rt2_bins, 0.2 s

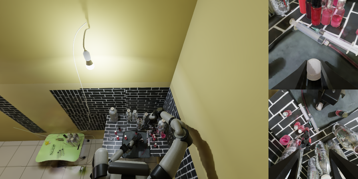R 414 -151 284, -8 5 -100, 51 86 1, 46. L 372 -91 31, 47 -72 -50, -84 -55 1, 20. Camera -97 -24 1279, 70 3 -72, 5 -100 1

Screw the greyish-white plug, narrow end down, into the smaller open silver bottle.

0 125 137 130 138 123 129 120 121 140 147 127 128 129 216
